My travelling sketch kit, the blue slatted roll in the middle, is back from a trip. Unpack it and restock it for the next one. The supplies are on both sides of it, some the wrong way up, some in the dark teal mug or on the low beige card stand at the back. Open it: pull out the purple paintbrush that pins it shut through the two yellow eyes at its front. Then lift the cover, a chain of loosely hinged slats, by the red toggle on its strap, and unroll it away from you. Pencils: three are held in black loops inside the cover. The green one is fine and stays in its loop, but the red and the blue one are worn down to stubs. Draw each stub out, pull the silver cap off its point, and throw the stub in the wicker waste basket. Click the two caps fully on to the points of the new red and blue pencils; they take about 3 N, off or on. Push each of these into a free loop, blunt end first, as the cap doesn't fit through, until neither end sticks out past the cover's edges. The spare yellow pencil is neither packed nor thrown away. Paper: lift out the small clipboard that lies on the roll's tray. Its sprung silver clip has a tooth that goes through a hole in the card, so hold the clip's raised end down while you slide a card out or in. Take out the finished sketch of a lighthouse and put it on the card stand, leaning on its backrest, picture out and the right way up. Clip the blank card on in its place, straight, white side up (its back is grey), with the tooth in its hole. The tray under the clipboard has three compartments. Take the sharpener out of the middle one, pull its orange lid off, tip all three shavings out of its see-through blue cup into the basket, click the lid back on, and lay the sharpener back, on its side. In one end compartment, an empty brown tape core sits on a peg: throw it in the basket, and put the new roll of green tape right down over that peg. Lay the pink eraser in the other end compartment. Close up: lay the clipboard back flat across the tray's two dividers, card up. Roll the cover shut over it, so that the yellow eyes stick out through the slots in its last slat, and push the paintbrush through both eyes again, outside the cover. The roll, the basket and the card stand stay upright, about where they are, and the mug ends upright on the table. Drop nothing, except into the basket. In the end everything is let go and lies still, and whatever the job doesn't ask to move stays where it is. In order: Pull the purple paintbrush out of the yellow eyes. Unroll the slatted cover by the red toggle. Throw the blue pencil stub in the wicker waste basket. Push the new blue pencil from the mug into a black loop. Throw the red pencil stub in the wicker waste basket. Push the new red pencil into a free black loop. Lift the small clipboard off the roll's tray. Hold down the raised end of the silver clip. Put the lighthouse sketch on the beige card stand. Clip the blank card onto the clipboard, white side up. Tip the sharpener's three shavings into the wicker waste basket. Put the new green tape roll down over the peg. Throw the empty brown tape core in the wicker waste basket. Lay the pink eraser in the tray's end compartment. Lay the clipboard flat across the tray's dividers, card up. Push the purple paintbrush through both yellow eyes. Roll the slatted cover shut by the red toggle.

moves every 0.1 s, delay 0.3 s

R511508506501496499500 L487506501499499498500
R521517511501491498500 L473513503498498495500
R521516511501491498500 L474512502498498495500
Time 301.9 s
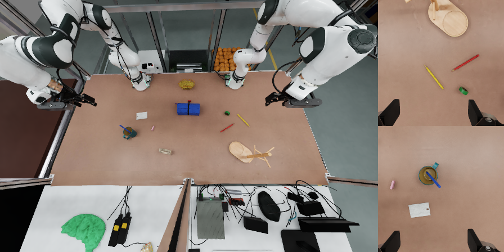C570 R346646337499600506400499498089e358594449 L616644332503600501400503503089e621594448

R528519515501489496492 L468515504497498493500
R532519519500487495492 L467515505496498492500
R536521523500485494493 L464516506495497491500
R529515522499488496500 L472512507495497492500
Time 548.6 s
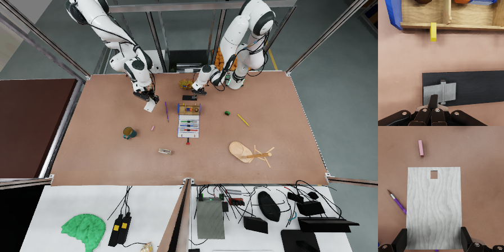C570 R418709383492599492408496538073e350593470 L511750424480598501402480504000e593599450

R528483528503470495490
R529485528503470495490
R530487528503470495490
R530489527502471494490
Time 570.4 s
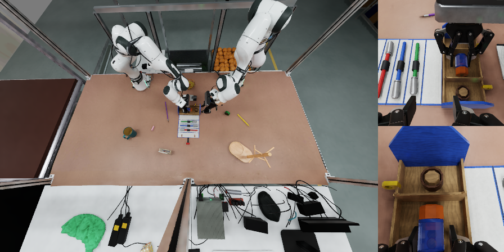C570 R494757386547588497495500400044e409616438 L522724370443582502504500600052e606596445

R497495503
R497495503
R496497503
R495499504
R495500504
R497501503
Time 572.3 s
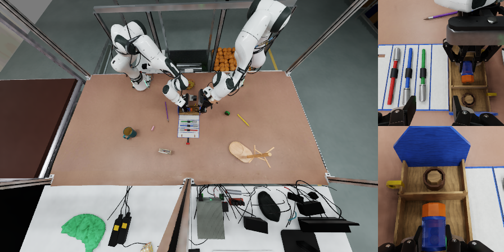C570 R493756386547588498495500400032e408615439 L513715366453588500505503600052e605597445

R495490504501500501490 L480507481502498493500
R494479504 L490512487502499495500
R493470504 L496512491502499495500
R496458502501500501490 L498510493502499495500
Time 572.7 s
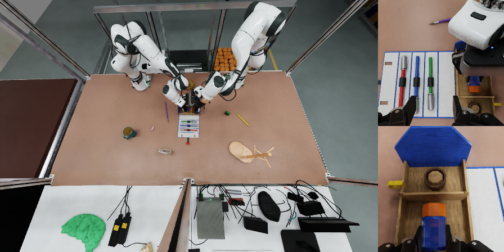C570 R493756387547588499496500400032e407614439 L502710361462593500505502600052e600599441

R498451499 L497509494502499496500
R498458498 L496507494501499497500
R497462489500502496490 L496506495
R497466480499502493490 L497504497
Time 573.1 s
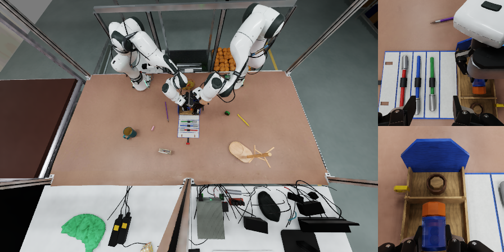C570 R493747386547588500498501400032e403610442 L502711360464593501505501600052e598600439

R497468471499502490490 L499502499
R496471461499502488490
R496474456499501486490 L502498501
R499478456499500486490 L502498502
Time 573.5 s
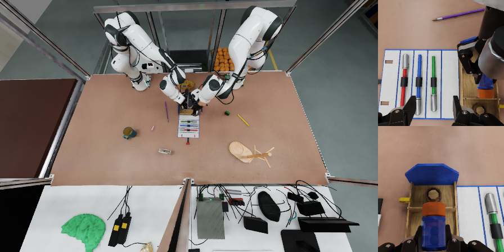C570 R493736382551586499496501400032e398606444 L501713358466594501504500600052e596602438

R503484467499500489490 L502498502
R505489471499500491490 L502498502
R506493476498501492490 L502498502
R507495477498501493490 L502498502
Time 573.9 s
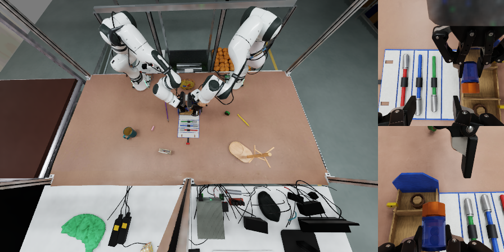C570 R490730372560580499496501400032e394605441 L501714358466594501504500600052e596602437

R506498477499501494490 L502498502
R505499477499501494490 L502498502
R506501478499501495490 L502498502
R506503478499501495490 L502499502
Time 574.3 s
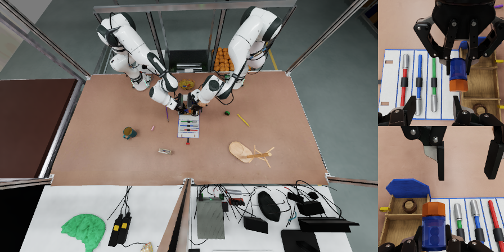C570 R489727367565576498496501400032e392605439 L501713358466594501504500600052e596602437

R506504479499501496490 L502500502
R507505479499501496490 L502501502
R507506480499501496490 L502501502
R508506482499501497490 L501501502
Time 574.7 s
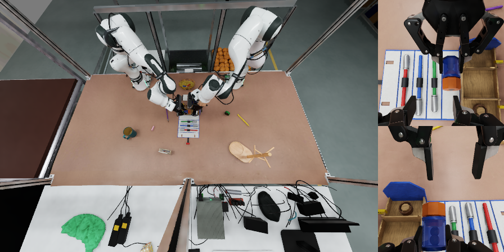C570 R488726364568573498497501400032e391605438 L501713358466594501504500600052e596602438

R508507484 L501500501
R508507486
R508507487
R508507487
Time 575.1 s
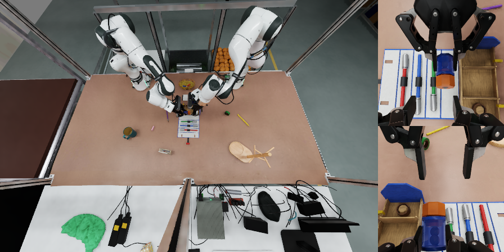C570 R488726362570571499497501400032e391605437 L501713358466594501504500600052e596601438

R507507488
R505506491
R503504494
R501501498
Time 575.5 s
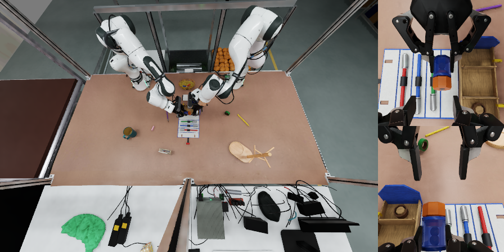C570 R489726360571571498496501400032e392606436 L502713359466594501504500600052e596601438

R499498500
R498497502
R498497502
R497497502
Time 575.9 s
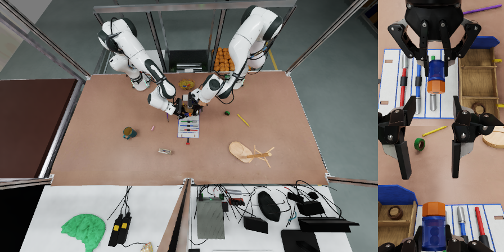C570 R491728358571570498496501400032e393608434 L502713359466594501504500600052e596601438

R497497502
R497497502
R498497503
R498497503
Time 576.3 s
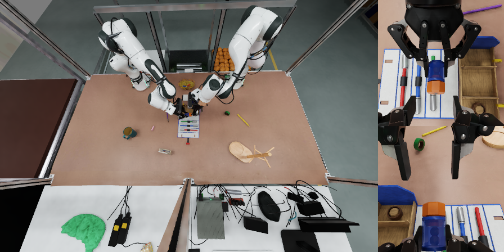C570 R491728358571571497496500400032e393608434 L502713359466594501504500600052e596601438

R498497503
R498497503
R498498503
R497500503
R497501503
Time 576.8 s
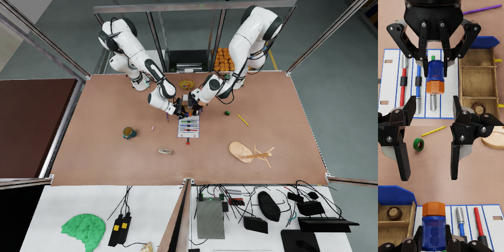C570 R491727358571570497496500400032e393608434 L502713359466594501504500600052e596601438

R498501503
R499501502
hold
hold
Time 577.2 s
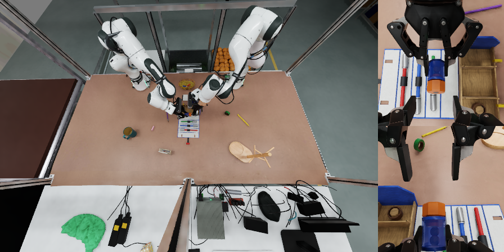C570 R490727359571571497496500400032e393607434 L501713358466594501504500600052e596601438

hold
L494510499
L490518498
L488521498
L489525498
L490524499
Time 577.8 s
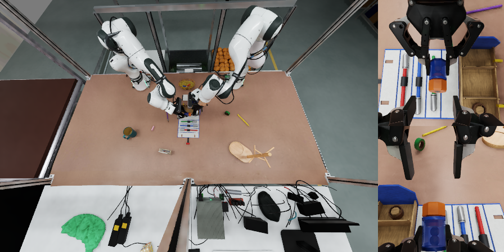C570 R490727359571571497496500400032e393607434 L501713358466594501504501600052e596602438

L491522499
L491518499
L492515499
L492513499
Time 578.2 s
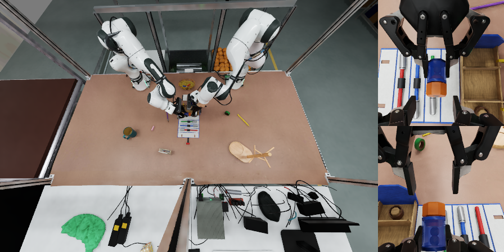C570 R490727359571571497496500400032e393607434 L500720359466594501504501600052e594603436

L493512500
L493510500
L493510500
L493510500
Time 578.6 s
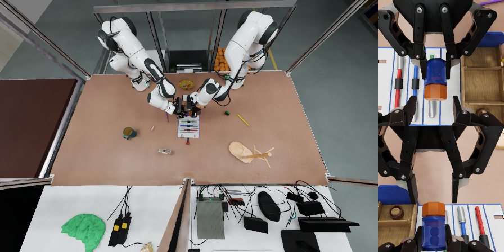C570 R490727359571571497496500400032e393607434 L499723359467594500504501600052e592604434

L493509499
L494507499
L494506499
L494505499
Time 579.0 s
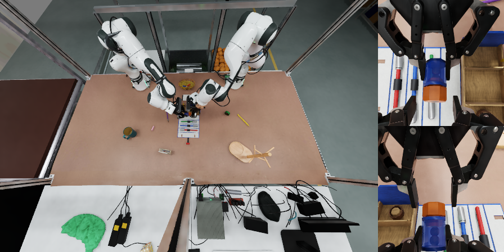C570 R490727359571571497496500400032e393607434 L499724359467594500504501600052e592605434

L494504499
L494504499
L494504499
L494502499
L495501499
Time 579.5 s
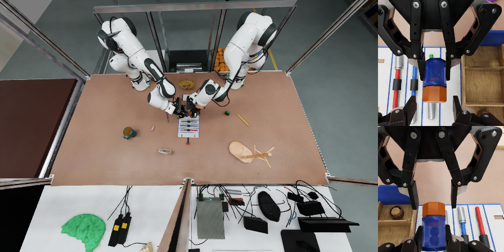C570 R490727359571571497496500400032e393607434 L499726359467594500504501600052e591605433

L496499498
L497499498
L498499499
hold
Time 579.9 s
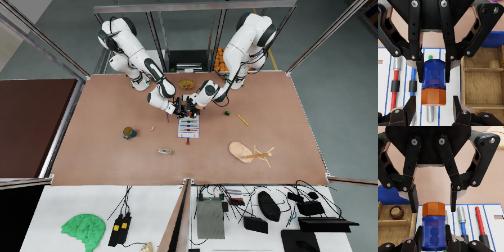C570 R490727359571571497496500400032e393607434 L498726359466594501504500600052e591606433

hold
hold
hold
hold
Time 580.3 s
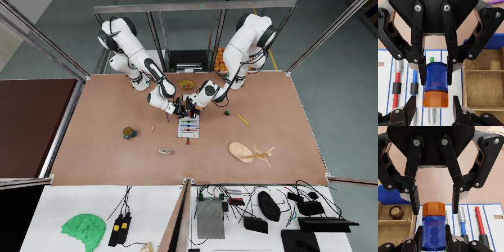C570 R490727359571571497496500400032e393607434 L497726359466594501504501600052e590606433

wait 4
L502500501501499499460
L502500501501499499460
L501500501501499500460
L501499500500499500467
L501499500500499500468
L501499500500499500468
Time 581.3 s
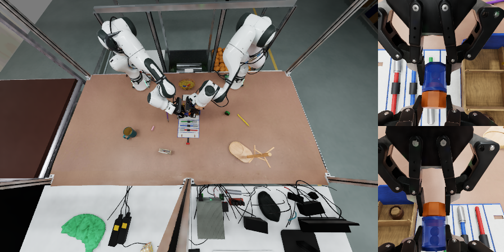C570 R490727359571571497496500400032e393607434 L497726359466594501504500600032e590606433

L501499500500499500468
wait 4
L505497501
L510496502
L514495502
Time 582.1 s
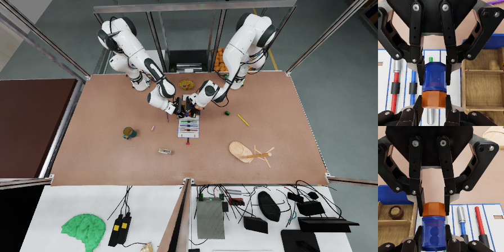C570 R490727359571571497496500400032e393607434 L497726359466594501504500600032e590606433

L517494503
L526493502
R499502501 L533491500
R497503501 L531493500
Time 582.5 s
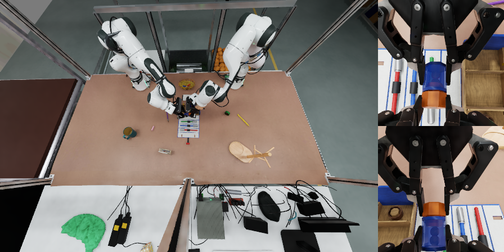C570 R490727358571570497496500400032e393607434 L497726359465594501503500600032e591606433

R496504501 L527494500
R496501516501500503490 L519496502
R496497531501500504490 L511498505500503500490
R497495530500500504490 L507498507500504500490
